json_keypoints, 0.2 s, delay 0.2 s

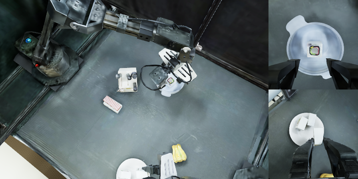R -143 -98 81, -25 61 -75, 77 60 23, 20. L 217 -2 76, -1 -2 -100, 31 95 -2, 49. Camera -111 -33 706, 29 19 -94, 56 -83 0
{"right": {"points": [-112.6, -170.7, 171.5, -157.9, -109.6, 76.5, -127.3, -85.7, 85.7]}, "left": {"points": [217.4, -0.3, 196.1, 227.1, 30.2, 75.5, 205.9, -34.9, 76.7]}}

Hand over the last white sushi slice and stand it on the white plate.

{"right": {"points": [-113.6, -155.2, 145.5, -153.1, -91.2, 50.9, -131.1, -74.2, 57.5]}, "left": {"points": [217.0, -0.6, 167.6, 226.5, 29.7, 47.0, 205.7, -34.9, 48.2]}}
